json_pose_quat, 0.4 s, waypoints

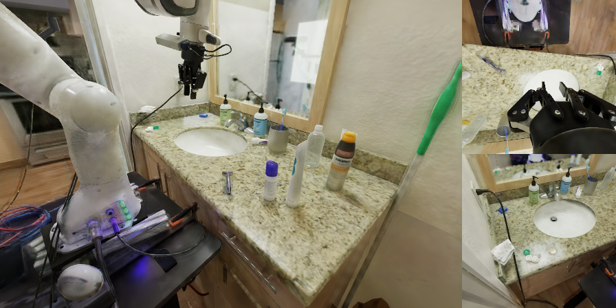R 339 39 258, -5 17 -98, 7 98 16, 41. Camera -101 -568 383, 66 60 -45, 68 -74 1
{"arm": {"position": [0.339, 0.039, 0.258], "rotation": [0.030, -0.033, -0.996, -0.083], "gripper": 0.041}}

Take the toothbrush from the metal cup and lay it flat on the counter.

{"arm": {"position": [0.491, -0.054, 0.230], "rotation": [-0.080, 0.002, -0.997, 0.024], "gripper": 0.040}}
